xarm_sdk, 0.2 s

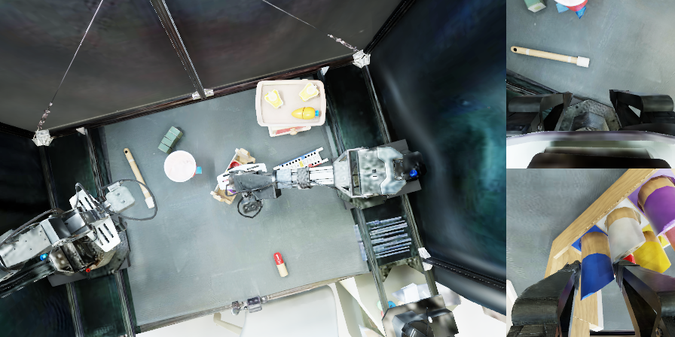R 127 -70 67, 20 -3 -98, -1 100 -3, 25. L 74 279 253, 4 -9 -100, -92 -39 0, 45. Camera 41 -83 1002, 9 -3 -100, -25 -97 0
right.set_servo_cartesian([127.2, -70.3, 67.4, -178.2, 11.6, -179.0])
right.set_gripper_position(352)
left.set_servo_cartesian([73.9, 278.9, 252.7, -180.0, -5.7, -67.1])
left.set_gripper_position(641)

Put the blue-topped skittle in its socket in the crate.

right.set_servo_cartesian([127.6, -70.1, 67.4, -178.3, 11.6, -179.0])
right.set_gripper_position(544)
left.set_servo_cartesian([73.9, 278.9, 252.6, -180.0, -5.7, -67.2])
left.set_gripper_position(646)
